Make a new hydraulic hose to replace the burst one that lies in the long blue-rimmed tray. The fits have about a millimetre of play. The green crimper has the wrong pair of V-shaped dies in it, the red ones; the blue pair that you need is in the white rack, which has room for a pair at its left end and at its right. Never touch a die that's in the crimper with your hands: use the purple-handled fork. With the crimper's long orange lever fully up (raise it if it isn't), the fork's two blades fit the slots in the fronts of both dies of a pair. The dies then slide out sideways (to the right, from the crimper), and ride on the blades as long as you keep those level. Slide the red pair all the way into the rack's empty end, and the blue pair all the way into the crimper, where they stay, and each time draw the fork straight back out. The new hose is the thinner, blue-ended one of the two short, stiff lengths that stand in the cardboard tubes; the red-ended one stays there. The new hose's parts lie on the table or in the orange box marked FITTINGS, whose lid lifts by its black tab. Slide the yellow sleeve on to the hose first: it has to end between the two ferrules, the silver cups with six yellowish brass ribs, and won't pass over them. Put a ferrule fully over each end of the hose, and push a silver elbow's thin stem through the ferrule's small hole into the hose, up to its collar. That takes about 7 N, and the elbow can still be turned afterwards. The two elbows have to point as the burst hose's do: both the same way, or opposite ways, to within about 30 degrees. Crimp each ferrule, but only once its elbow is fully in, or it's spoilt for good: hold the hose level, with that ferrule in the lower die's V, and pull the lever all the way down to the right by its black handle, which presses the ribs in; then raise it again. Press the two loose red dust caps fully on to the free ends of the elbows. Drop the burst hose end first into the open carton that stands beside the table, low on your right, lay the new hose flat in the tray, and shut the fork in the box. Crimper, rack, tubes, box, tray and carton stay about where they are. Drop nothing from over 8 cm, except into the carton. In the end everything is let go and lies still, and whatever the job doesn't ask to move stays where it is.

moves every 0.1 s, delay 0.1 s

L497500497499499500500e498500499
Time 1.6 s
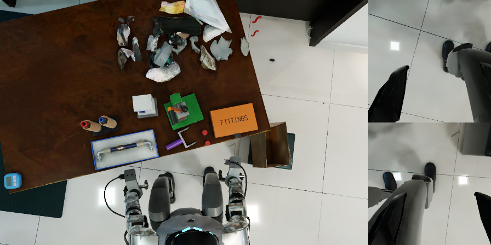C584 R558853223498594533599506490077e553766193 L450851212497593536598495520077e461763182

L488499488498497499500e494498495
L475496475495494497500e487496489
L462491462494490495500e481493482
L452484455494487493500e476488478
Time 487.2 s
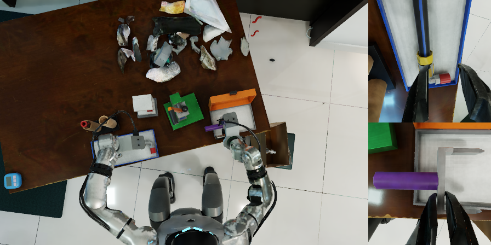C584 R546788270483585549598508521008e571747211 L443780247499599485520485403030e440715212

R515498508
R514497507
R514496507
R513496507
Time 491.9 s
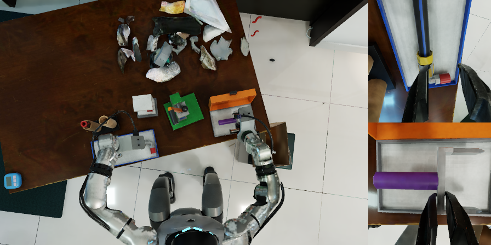C584 R559788275484585550598508518008e574741212 L443780247499599485520485403030e440715212

R501508501
R499508500
R499509499
R499508499
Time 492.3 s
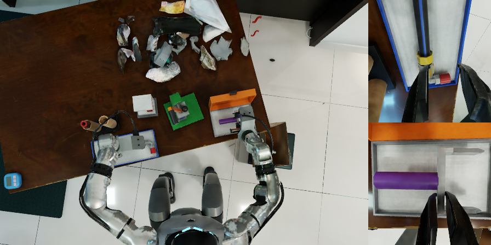C584 R559790276485585551598507517008e574742213 L443780247499599485520485403030e440715212

R499508499
R499509498
R499508499
R499508498
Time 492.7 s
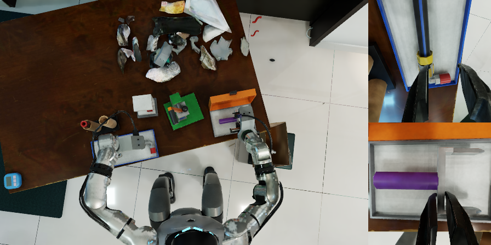C584 R560791276484584551598508517008e574742213 L443780247499599485520485403030e440715212

R499507498
R498506499
R499507498
R498507498
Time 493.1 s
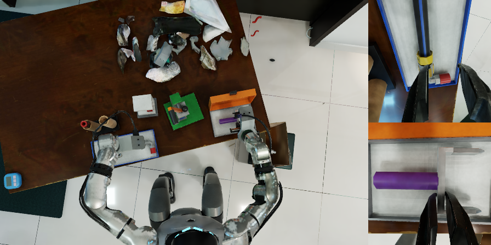C584 R560793276485585551598507517008e573742213 L443780247499599485520485403030e440715212

R498507499
R498507499500499499494
R499507498
R499506499
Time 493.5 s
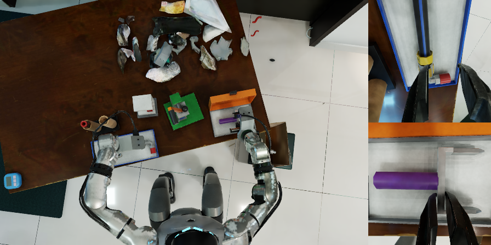C584 R560794277485584552598507517008e573743213 L443780247499599485520485403030e440715212

R498506498
R498506497
R498505497
R498504497
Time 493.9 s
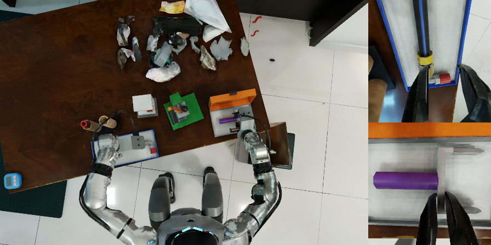C584 R560794277485584552598506517008e573743213 L443780247499599485520485403030e440715212

R498504497
R498504497
R498504497
R498504497
R499503498
R499502499
hold
